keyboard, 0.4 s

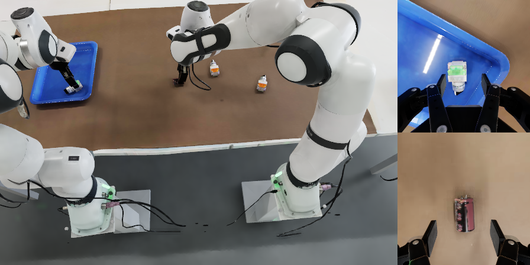R -99 912 712, -25 97 -5, -6 4 100, 69. L -547 895 677, 0 100 0, 52 0 -85, 61. Camera 967, -2 90 43, 100 2 0

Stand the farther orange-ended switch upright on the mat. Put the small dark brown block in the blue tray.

R> d23 r10 w9 k10 e13 l5 z5 L> d60 r6 w4 e4
